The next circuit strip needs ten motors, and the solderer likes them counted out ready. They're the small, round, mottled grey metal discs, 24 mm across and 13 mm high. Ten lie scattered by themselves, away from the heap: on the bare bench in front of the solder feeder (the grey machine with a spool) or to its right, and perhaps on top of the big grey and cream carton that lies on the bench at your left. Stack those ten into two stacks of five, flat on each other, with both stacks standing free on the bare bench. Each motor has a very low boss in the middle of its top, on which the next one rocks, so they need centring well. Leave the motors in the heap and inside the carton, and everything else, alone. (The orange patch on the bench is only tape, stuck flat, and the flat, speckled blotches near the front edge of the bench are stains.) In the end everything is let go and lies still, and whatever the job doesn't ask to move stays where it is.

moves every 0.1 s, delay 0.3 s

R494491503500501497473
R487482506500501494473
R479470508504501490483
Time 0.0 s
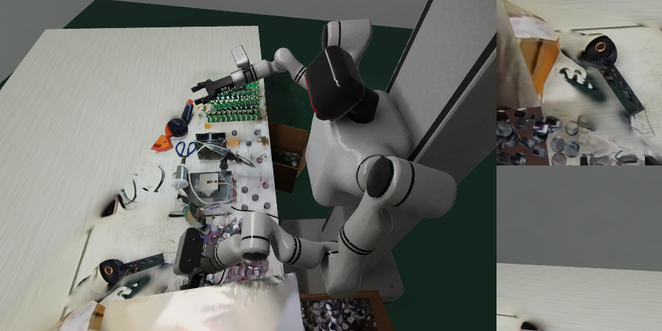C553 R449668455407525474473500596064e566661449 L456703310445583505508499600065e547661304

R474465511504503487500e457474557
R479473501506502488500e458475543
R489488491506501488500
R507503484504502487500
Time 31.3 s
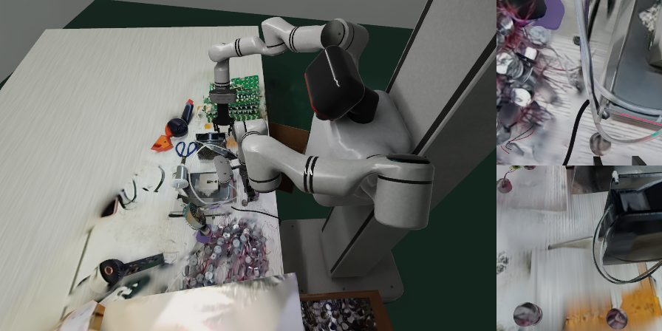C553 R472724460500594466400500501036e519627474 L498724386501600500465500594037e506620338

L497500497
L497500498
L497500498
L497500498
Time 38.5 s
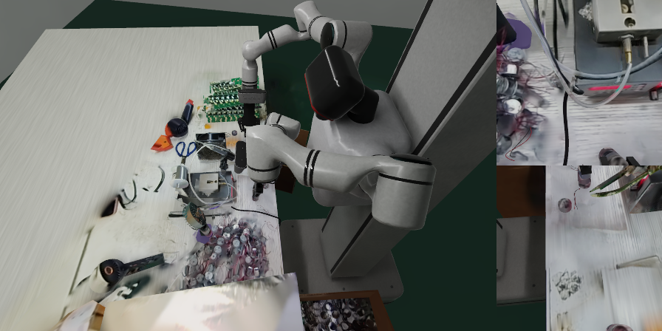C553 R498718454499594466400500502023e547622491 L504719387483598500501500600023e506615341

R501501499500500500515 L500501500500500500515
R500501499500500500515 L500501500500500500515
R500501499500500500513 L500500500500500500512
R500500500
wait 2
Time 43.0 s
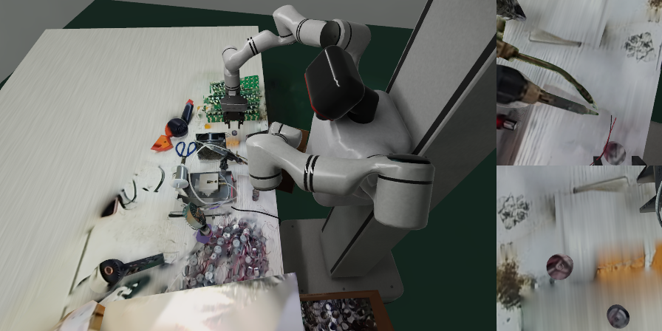C553 R482725472500600499400500502037e530623484 L514726398493598516595501533037e507620340

R500502496 L501502502
R500503497 L500502502e501506498
R500504497 L500504502
R501504497 L500505501
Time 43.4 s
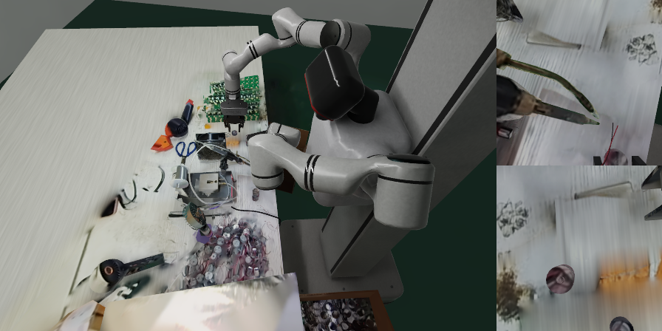C553 R483727470500600499400500501037e529624483 L514727400494598516595501533037e508622341

R500504497 L501504501
R500503498 L500503501
R500501499500500500463 L500501500500500500464
R500500500500500500463 L500500500500500500464
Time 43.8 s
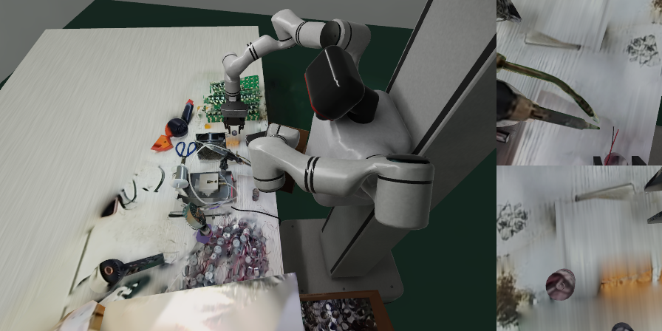C553 R483729469500600499400500501037e529625483 L514729400494598516594501533037e509623341

R500500500500500500476 L500500500500500500477
R500500500500500500478 L500500500500500500478
R500500500500500500478 L500500500500500500478
R500500500500500500478
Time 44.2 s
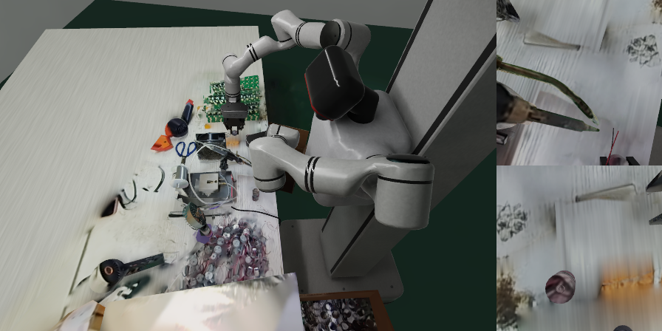C553 R483729469500600499400500501023e529625483 L514729401494598516594500533023e508623341

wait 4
R501491499 L501494495
R501482498 L503487491
R507479494 L496480489
R514481488 L491476491
R519483485 L485475492
R518484487 L483476491
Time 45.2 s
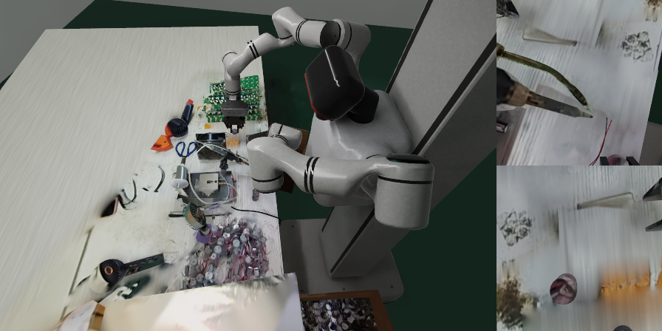C553 R484723467500600499400500501023e530622484 L516724398495599516595500532023e507621339

R512490494 L487485494
R510492495 L490491493
R510491492 L491493490
R510492492 L489494489
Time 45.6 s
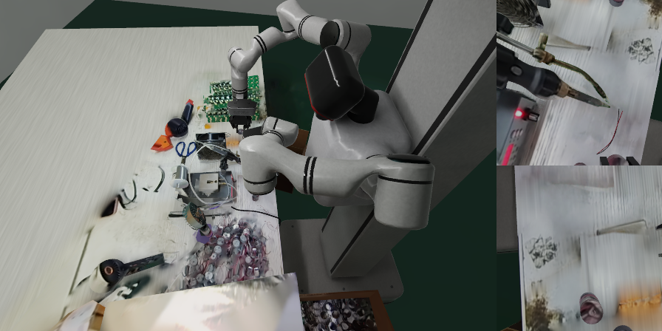C553 R491718460500600499400500501023e533619487 L510716394494598516594501533023e503615334

R508493495 L492495492e497502487
R507497496 L494499493e499505489
R505500497 L495502494
R505502497 L495503495
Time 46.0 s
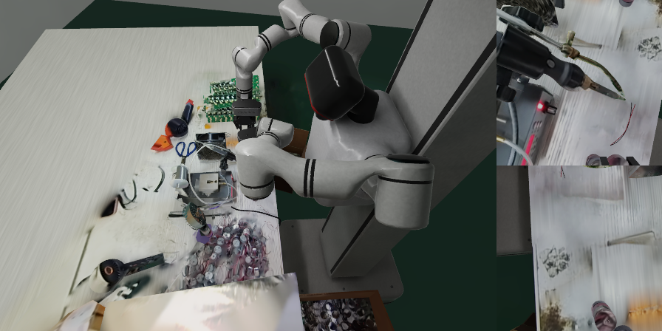C553 R495715456500600499400500501023e534618488 L507714391494598516595500532023e502614330

R505502497 L496502497
R505502497 L496502496
R505502497 L495502496
R505501496 L496502496
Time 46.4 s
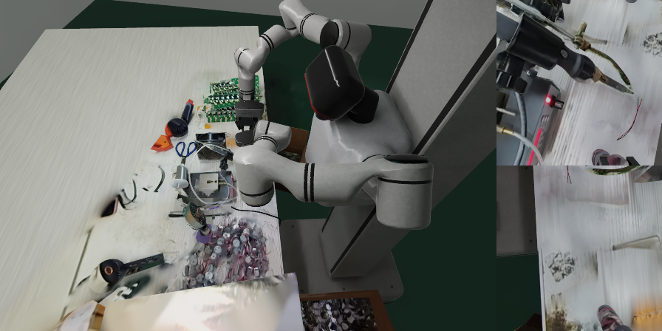C553 R496715455500600499400500501023e535618488 L506715389494598516595500532023e502615327

R504501497 L496502497
R503501499 L497501498
R502501500 L498500499
hold
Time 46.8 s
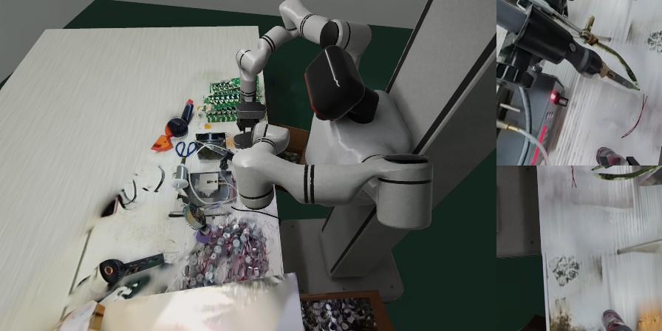C553 R497715454500600499400500501023e535618488 L505715388494598516595500533023e501615326

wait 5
L500501500
L501502500
L501502500
hold
hold
hold
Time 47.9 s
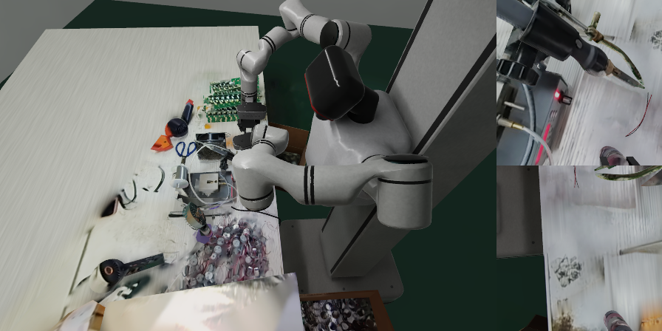C553 R498716454500600499400500501023e535619488 L504716387494598516594501533023e501615326

R501501500
R501502500
hold
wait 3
R500500500500501500515 L500500500500500500515
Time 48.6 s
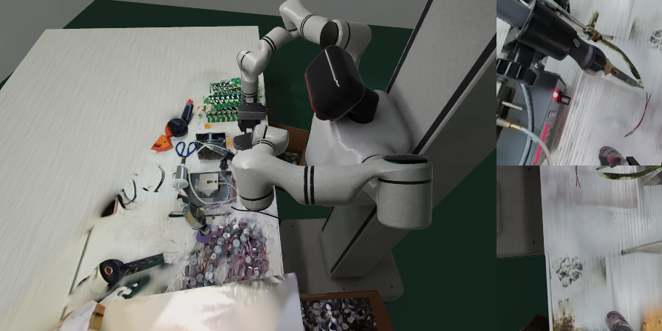C553 R498716454500600499400500501023e535619488 L505716387494598516595501533023e501615326

R500500500500501500515 L500500500500500500515
R500500500500500500512 L500500500500500500512
hold
hold
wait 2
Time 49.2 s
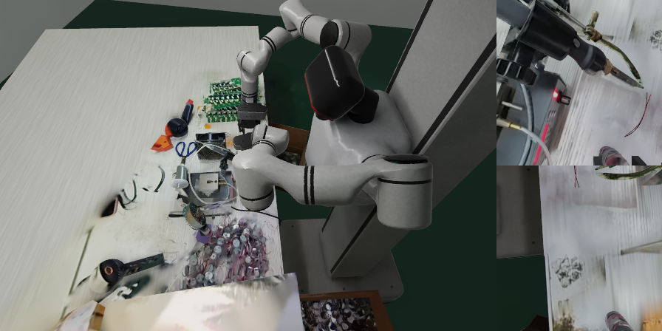C553 R498716454500600499400500502036e535619488 L505716387494598516595500533037e501615326

R500494500 L500492500
R500489500 L500484500
R499480501 L499474501497500499500
R499475501 L499470499493500497500
R498468502 L499469500489500497500
R499462502 L499470499487499496500
